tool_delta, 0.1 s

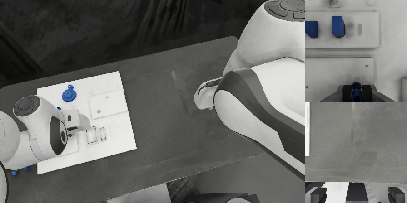R 198 474 228, 2 100 -3, 96 -1 29, 77. L -339 754 219, 0 100 1, 97 0 25, 11. Camera 790, -1 90 43, 100 1 0

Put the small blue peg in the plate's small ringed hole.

R500500500500500500501 L499500504500499500495
